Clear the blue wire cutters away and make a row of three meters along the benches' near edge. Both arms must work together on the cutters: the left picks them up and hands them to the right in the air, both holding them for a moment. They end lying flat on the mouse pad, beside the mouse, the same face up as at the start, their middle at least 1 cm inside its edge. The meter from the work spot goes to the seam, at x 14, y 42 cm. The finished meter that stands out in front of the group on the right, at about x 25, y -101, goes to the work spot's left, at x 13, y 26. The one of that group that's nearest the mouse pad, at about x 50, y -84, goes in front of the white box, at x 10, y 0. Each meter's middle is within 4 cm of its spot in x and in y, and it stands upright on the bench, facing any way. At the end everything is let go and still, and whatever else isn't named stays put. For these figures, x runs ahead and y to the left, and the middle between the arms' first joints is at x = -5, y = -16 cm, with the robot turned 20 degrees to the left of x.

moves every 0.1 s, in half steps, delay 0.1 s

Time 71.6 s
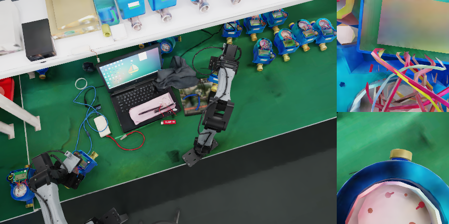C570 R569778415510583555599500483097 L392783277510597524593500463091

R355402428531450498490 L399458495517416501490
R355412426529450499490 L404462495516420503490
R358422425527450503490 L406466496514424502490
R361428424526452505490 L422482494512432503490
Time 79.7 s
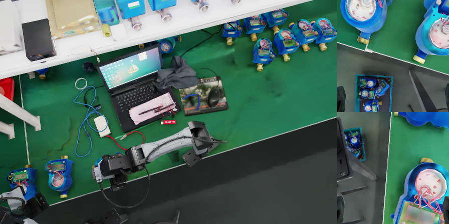C570 R438768272443579479465500594097 L365762243475593525582507558098

R497526501502502494500 L525500533517512490500
R494526504502502494500 L524502535517512490500
R496526505502502494500 L525502533517512490500
R496526505502502494500 L525502533517512490500
R496526505502502494500 L525502533517512490500
R496526505503502493500 L525502533517510490500
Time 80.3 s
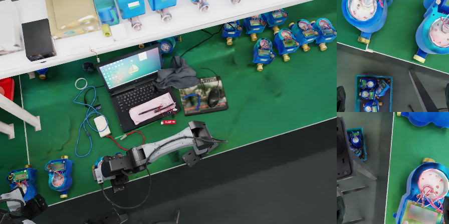C570 R439768272443579478464500593097 L365762242475593525582507557098

R496526505503502493500 L525502533517510490500
R496526505502502494500 L525502533517510490500
R496524505502502494500 L527502534517510490500
R497526503503502493500 L525502533517510490500
R497526503503502493500 L525502533517510490500
R497524503501502492500 L525502533517510490500
R497524503501502492500 L525502533517510490500
R497524503501502494500 L525502533517510490500
R496524505502502494500 L524502530517510492500
R496524505503502493500 L521500527514508493500
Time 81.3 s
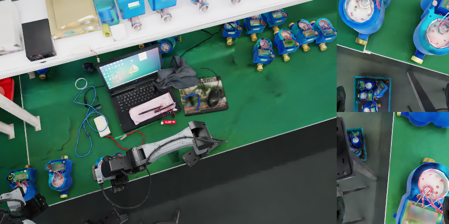C570 R438768272443579478464500593097 L366762244477593528583503556098

R496524505503502493500 L517498521511506496500
R496524505502502494500 L514496517510506498500
R496524505502502494500 L513496515508506497500
R496524505503502493500 L513496515508506497500
